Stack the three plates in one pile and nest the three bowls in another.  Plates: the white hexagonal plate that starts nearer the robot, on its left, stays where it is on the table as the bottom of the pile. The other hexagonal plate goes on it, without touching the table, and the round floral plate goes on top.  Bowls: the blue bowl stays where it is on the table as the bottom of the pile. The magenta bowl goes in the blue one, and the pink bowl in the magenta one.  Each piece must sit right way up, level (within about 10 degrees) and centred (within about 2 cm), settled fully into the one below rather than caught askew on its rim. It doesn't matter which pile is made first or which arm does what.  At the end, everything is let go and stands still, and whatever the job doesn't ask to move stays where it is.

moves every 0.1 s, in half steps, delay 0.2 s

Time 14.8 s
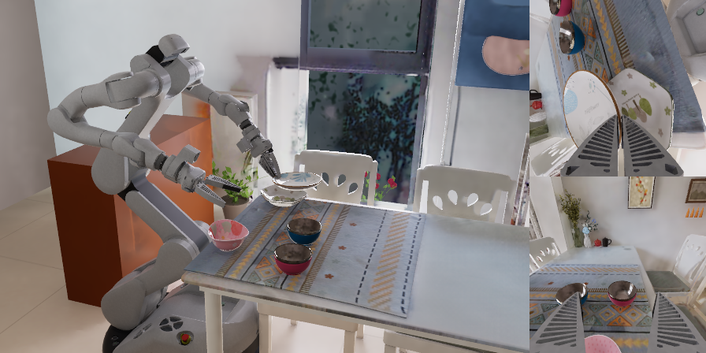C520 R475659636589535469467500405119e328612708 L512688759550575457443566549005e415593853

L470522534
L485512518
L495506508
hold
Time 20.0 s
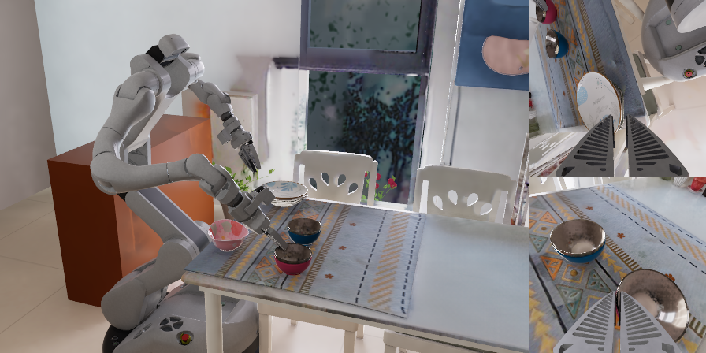C520 R516700629561576523549487414006e383640624 L492684775548579462441561552021e391569848

hold
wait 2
R500486511
R501470521
R507444536502490499496
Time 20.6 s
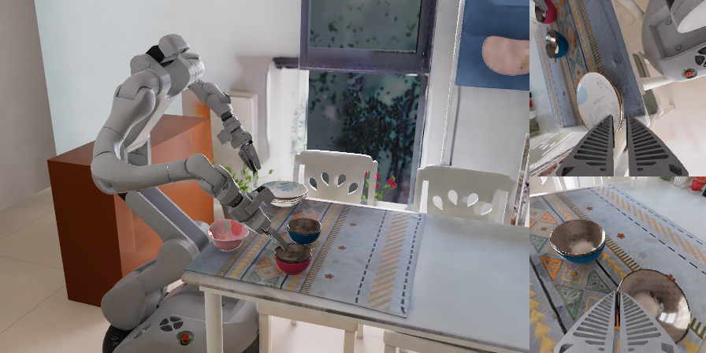C520 R516699630561576523549486414005e384640624 L492684775548579462441561552021e391569848

R510426545502482499496
R512414557500472500496
R513410570498466501496
R519418580497462497496
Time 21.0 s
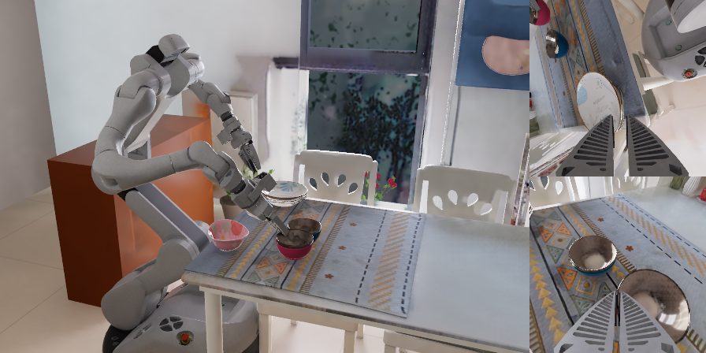C520 R517689638558576529557488419005e388637621 L492684775548579462441561552021e391569848

R522430590499460496496
R524460594499464496496
R528486588498468494496
R522504579501476497496
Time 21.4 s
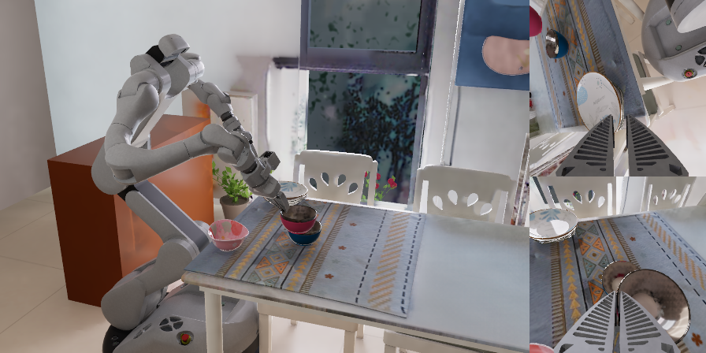C520 R518677657547577543577488437005e399632616 L492684775548579462441561552021e391569848

R521506565501484497496
R515508546501492497496e520500503
R508506533e509498501
R506502511
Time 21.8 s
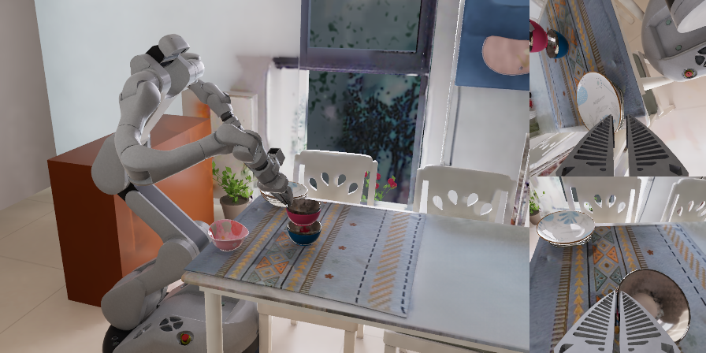C520 R522680672541576550585488449005e408633617 L492684775548579462441561552021e391569848

R502500506
R500500500
hold
hold
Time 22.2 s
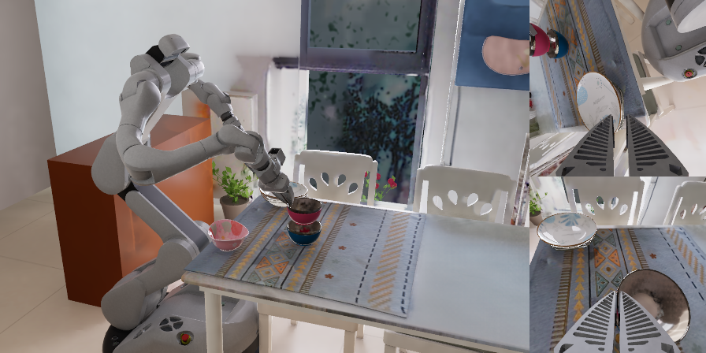C520 R522680675541576551586487450005e408633617 L492684775548579462441561552021e391569848

R499518498
R501536496502500499496
R497550497
R496554499
R494544502
R497532503
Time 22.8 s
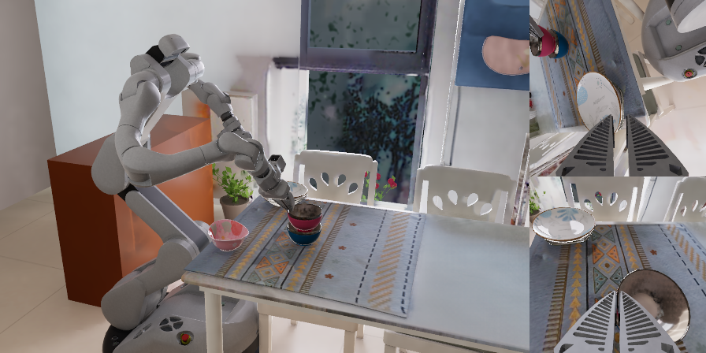C520 R523687673542575551585487450005e406634618 L492684775548579462441561552021e391569848

R497518503502498499516
R497508503502498499516
R499504503500500500513
hold
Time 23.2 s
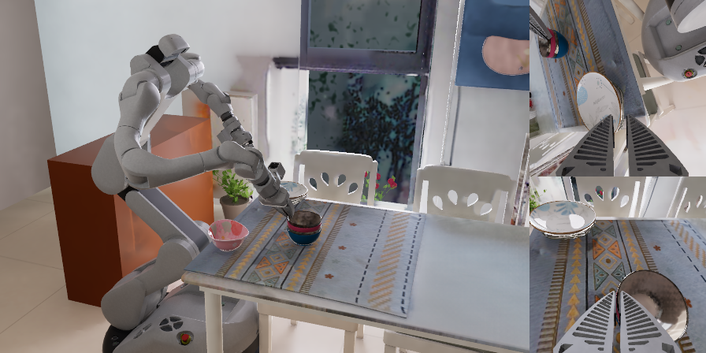C520 R523692674541575551586487450012e405636620 L492684775548579462441561552021e391569848

hold
hold
hold
hold
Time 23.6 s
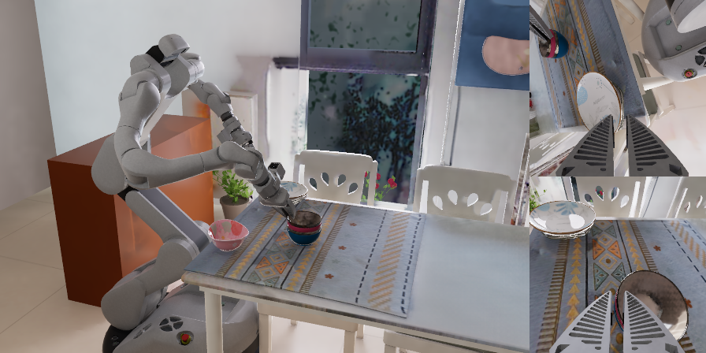C520 R523692674541575551586487450019e405636620 L492684775548579462441561552021e391569848

R494488496
R490472491
R485462488
R481464490
R455470489497500499500
R433474486495500498500
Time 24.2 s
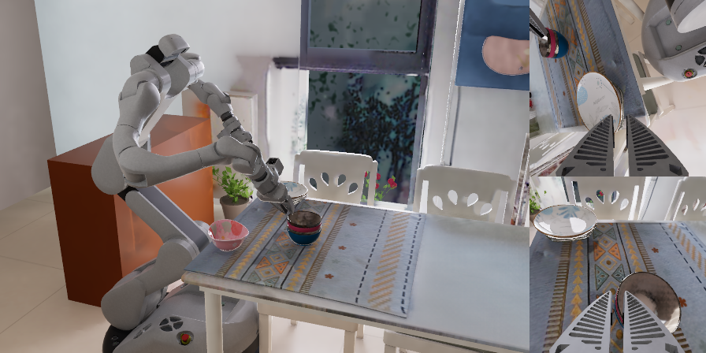C520 R521687672542575551586486450019e402634617 L492684775548579462441561552021e391569848

R398494488490502495500
R377506490485502493500
R362526501484500497506
R369532509487500498506e361472527
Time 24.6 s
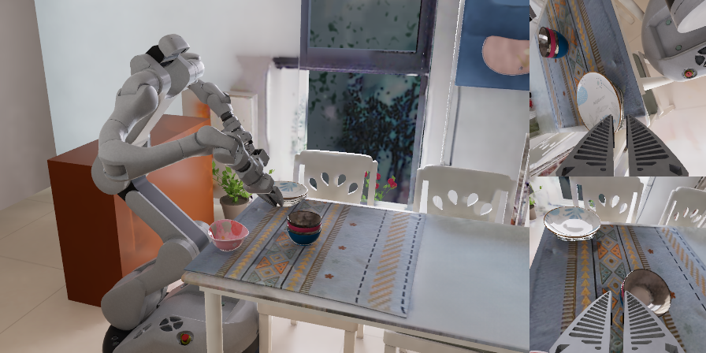C520 R509679668549575545583477449019e388628614 L492684775548579462441561552021e391569848

R362532512487500498505e345490561
R354526513488502496500
R340522512485502495500e302460617
R331520509485502493500e288420648
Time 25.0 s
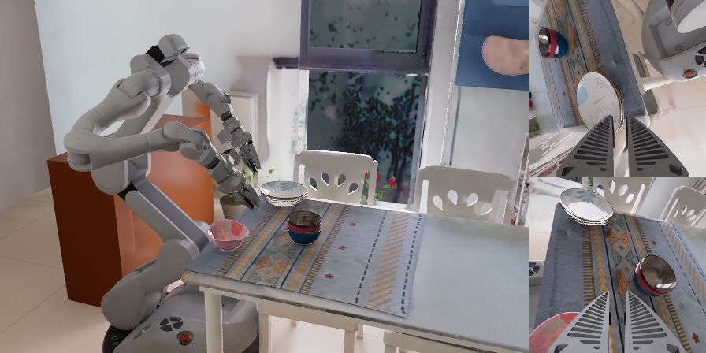C520 R489679665555576534580464451024e360621620 L492684775548579462441561552021e391569848

R334518507487504494500e304386663
R341516503488504496500e337354670
R372524504493504498500e396368634
R404528501496504501500
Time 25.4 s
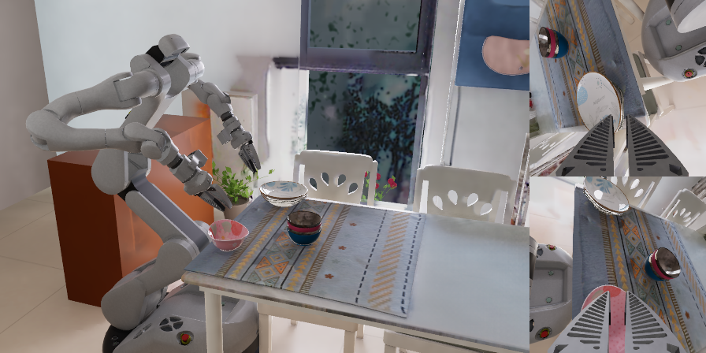C520 R463680663562575524575452455025e327609643 L492684775548579462441561552021e391569848

R447530500
R477532502
R496518501
hold
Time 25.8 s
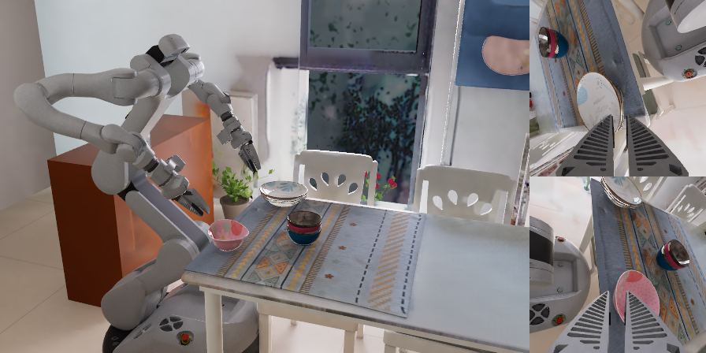C520 R447686663563575520574450455025e315591660 L492684775548579462441561552021e391569848

R503498501
hold
hold
hold
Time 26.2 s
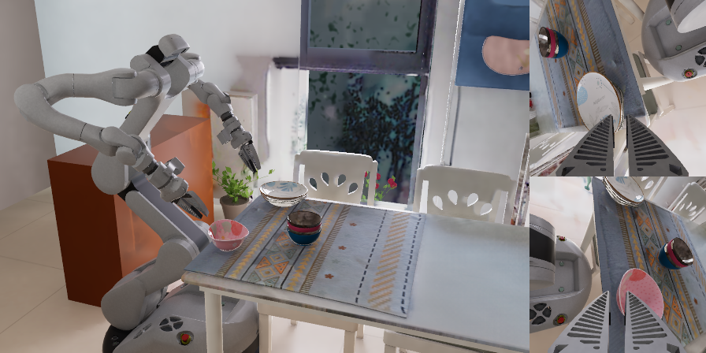C520 R447687663562576520574450455025e315592660 L492684775548579462441561552021e391569848

hold
R512508504499506498500
R521518510499512498500
R526524507498516501500
R531528504498520501500
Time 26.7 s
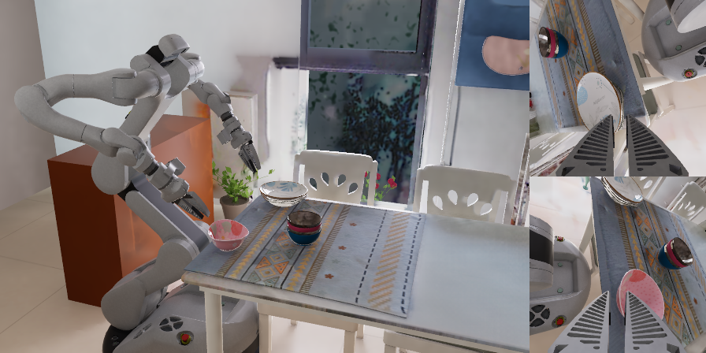C520 R448689664563575519573450453025e315593660 L492684775548579462441561552021e391569848

R532526499497514499500
R529526492497508499500
R518522491
R514516491
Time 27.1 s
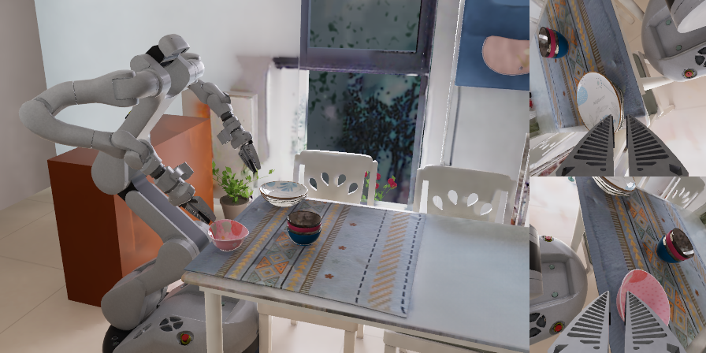C520 R453695666565575512568450446025e317601659 L492684775548579462441561552021e391569848

R507510495500500500475
R503506497500500500475
R500502500500500500494
hold
